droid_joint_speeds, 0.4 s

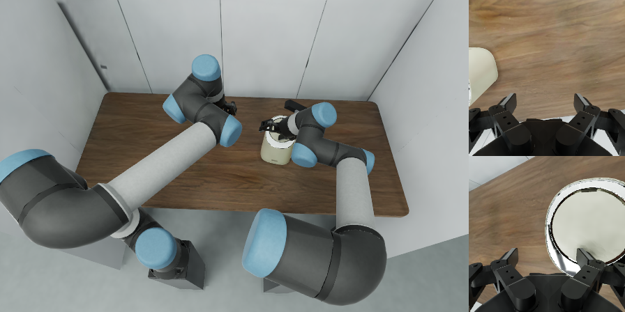R joints -198 -105 131 -127 -58 -9, 444 -120 157, 31 45 -84, -4 -88 -48, 85. L joints -218 -98 109 -113 -84 153, 472 87 234, 23 -5 -97, 18 98 -1, 85. Camera -151 9 1010, 50 1 -87, 4 -100 1

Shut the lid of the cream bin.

[-0.02, -0.10, -0.10, 0.20, 0.00, -0.02, 0.00, 0.00, 0.00, 0.00, 0.00, 0.00, 0.00, 0.00]
